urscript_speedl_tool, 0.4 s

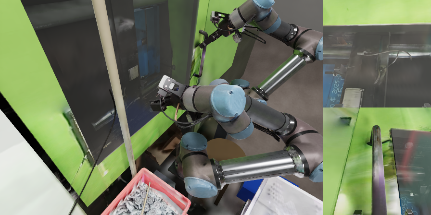R 219 309 880, -59 70 39, -55 0 -84, 52. L -8 383 520, -57 46 68, -73 9 -67, 88. Camera 780, 0 64 76, 100 0 0

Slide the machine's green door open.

speedl(in_tool([0.001, 0.010, 0.001, -0.01, 0.00, -0.01]), a=5) # right
rq_move(194) # right
speedl(in_tool([0.101, 0.117, 0.012, -0.37, 0.23, -0.34]), a=5) # left
rq_move(141) # left
